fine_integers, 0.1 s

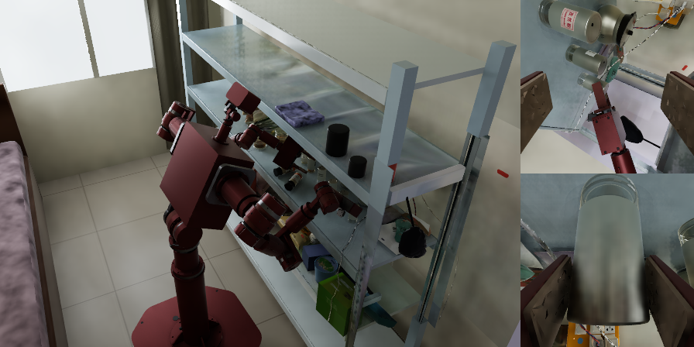R 636 -279 66, 70 11 -71, -14 99 1, 39. L 585 -23 155, 54 -74 -40, 47 -14 87, 63. Base. Camera -420 -1361 1245, 41 72 -56, 87 -50 0
63577,-27877,6628,-1602,23497,790,3938,58508,-2304,15455,17808,8962,2184,6312,0,0,0

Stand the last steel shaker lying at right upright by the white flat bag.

63634,-27816,6322,-1660,23431,814,2690,58490,-2321,15471,17810,8958,2193,6151,0,0,3
